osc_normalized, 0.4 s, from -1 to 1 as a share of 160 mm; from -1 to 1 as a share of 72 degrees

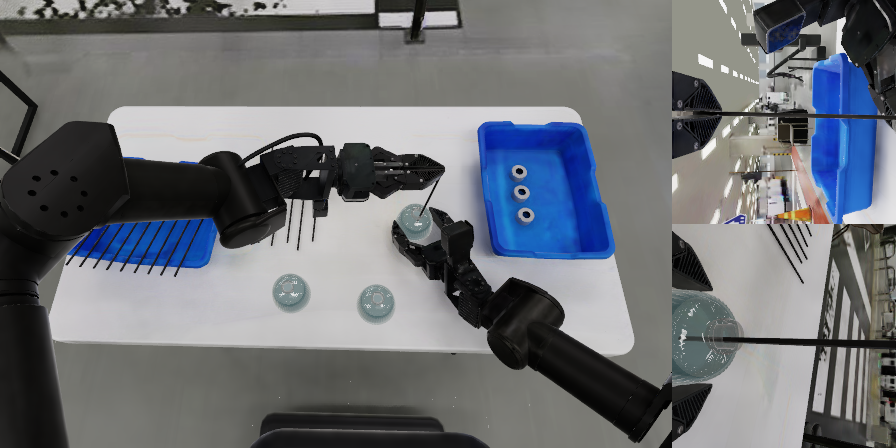R 524 -131 22, 84 35 -41, 38 -92 0, 80. L 499 -134 259, 13 -97 -19, 99 13 2, 3. Camera 151 -1 856, 39 4 -92, 3 -100 -3

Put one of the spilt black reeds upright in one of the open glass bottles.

[0.000, 0.000, 0.000, 0.000, 0.000, 0.000, -0.16, 0.003, 0.003, -0.063, 0.000, 0.000, 0.000, 1.00]
